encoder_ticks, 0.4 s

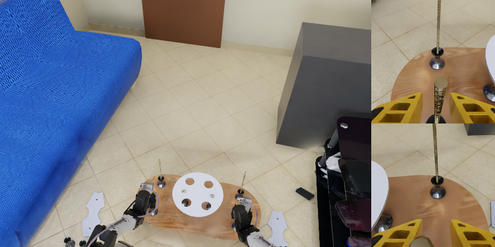R joints 27 60 20 11 29 18, 307 -238 303, 90 -7 -44, -10 -99 -5, 24. L joints -18 62 21 14 -14 -7, 328 244 308, 90 -4 -44, -4 -100 0, 24. Camera -531 -46 1697, 71 8 -70, 12 -99 0
2359,2729,2270,2169,2373,2253,24,1839,2758,2292,2204,1889,1964,24

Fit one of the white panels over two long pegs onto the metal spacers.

2391,2636,2321,1994,2390,2231,65,1822,2680,2350,2041,1877,1953,65
